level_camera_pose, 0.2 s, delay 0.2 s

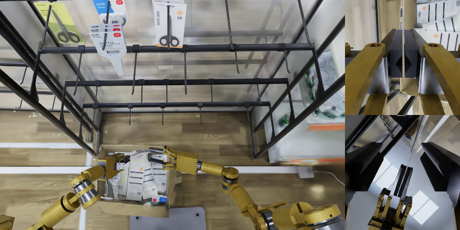R -115 1390 315, -94 21 26, -5 68 -73, 44. L -225 1366 293, 28 88 39, -3 41 -91, 2. Camera 1909, -1 94 35, 100 1 0
R471848329406521526495568427044 L444841323528588539497541409002

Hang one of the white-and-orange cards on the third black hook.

R471848329406521526495568427045 L446845327530581550496554416000
